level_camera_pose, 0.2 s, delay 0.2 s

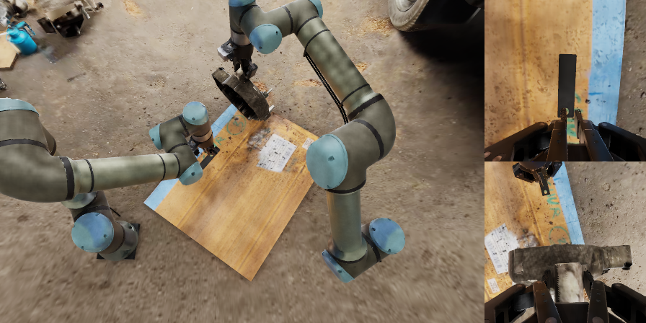R 9 789 707, 0 100 1, -63 -1 77, 49. L -131 1020 502, 2 100 6, -82 -2 58, 14. Camera 1117, 1 91 41, 100 -1 0
R502697427500600501437499577049 L467755375502600506418498558014

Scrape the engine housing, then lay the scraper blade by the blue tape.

R503698426500600500437500577012 L468760375500600502419499559057
